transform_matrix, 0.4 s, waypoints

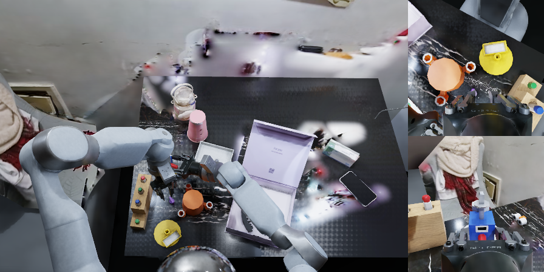R 559 141 69, 35 83 -43, 92 -39 1, 48. L 404 125 103, -21 -7 -97, -50 87 5, 27. Camera -31 -5 1344, 49 0 -87, 3 -100 1
right matrix: 0.159 0.922 0.353 0.559 0.404 -0.387 0.829 0.141 0.901 0.011 -0.434 0.069; gripper: 0.048
left matrix: -0.841 -0.496 -0.215 0.404 -0.495 0.867 -0.066 0.125 0.219 0.051 -0.974 0.103; gripper: 0.027

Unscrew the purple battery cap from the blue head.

right matrix: 0.159 0.919 0.362 0.558 0.359 -0.395 0.846 0.142 0.920 -0.005 -0.392 0.059; gripper: 0.005
left matrix: -0.841 -0.496 -0.215 0.404 -0.494 0.867 -0.066 0.125 0.219 0.051 -0.974 0.103; gripper: 0.028
